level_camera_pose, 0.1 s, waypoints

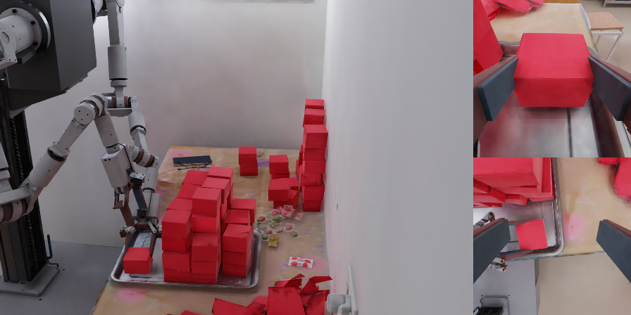R -255 782 1360, 25 97 -4, -21 2 -98, 78. L -273 939 1433, -4 47 -88, -100 0 5, 61. Camera 990, 0 41 91, 100 0 0
R436696590525597496479502402078 L432735608496547412400500505061

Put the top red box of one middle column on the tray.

L432736608495547412400499505078
